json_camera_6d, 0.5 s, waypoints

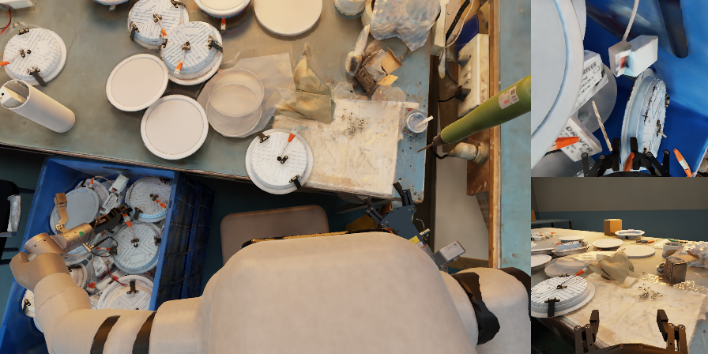R 274 43 693, -46 -88 15, 89 -45 8, 70. L -465 118 1007, 46 -32 83, 50 -68 -54, 13. Camera 778, 0 -18 -98
{"right": {"position": [0.274, 0.043, 0.693], "rotation": [0.001, -0.174, -0.985, 0.889, -0.451, 0.081], "gripper": 0.070}, "left": {"position": [-0.465, 0.118, 1.007], "rotation": [-0.734, -0.662, 0.153, 0.499, -0.679, -0.539], "gripper": 0.013}}

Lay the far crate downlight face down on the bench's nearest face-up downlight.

{"right": {"position": [0.274, 0.044, 0.693], "rotation": [-0.002, -0.177, -0.984, 0.886, -0.456, 0.080], "gripper": 0.070}, "left": {"position": [-0.451, 0.099, 0.983], "rotation": [-0.734, -0.658, 0.167, 0.449, -0.654, -0.609], "gripper": 0.000}}
